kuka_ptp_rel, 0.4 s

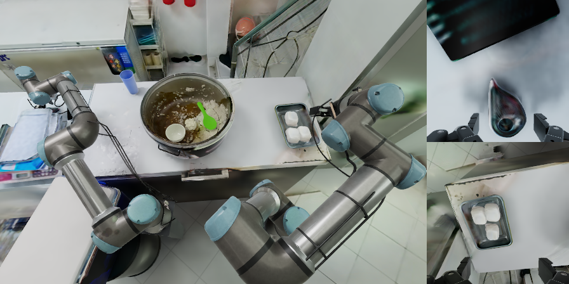R joints 45 -127 110 -94 -71 -41, 372 -366 431, 47 -1 -88, 1 100 0, 87. L joints 133 -17 21 -105 -78 -47, 563 1086 31, 0 27 -96, -100 -2 0, 73. Camera -141 33 1090, 47 2 -88, 8 -100 2

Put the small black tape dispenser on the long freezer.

R: GRIP(87.4)
L: PTP_REL {A1 0.09, A2 0.92, A3 -1.18, A4 0.36, A5 -0.04, A6 0.19}
L: GRIP(31.8)
